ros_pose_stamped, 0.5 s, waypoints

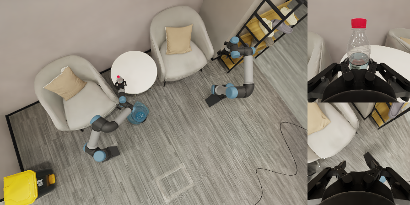R 332 -856 274, -3 1 -100, -67 -74 1, 85. L 681 285 111, 93 -26 -26, -27 -96 0, 59. Camera -149 265 1869, 22 -11 -97, -46 -89 0
right_pose: {position: {x: 0.3316, y: -0.8557, z: 0.2743}, orientation: {x: -0.934, y: 0.357, z: 0.016, w: 0.001}}
right_gripper: {position: 0.0850}
left_pose: {position: {x: 0.6807, y: 0.2852, z: 0.1110}, orientation: {x: 0.785, y: -0.109, z: 0.604, w: 0.082}}
left_gripper: {position: 0.0593}

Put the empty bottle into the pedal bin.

left_pose: {position: {x: 0.6730, y: 0.2871, z: 0.1425}, orientation: {x: 0.785, y: -0.109, z: 0.604, w: 0.083}}
left_gripper: {position: 0.0195}
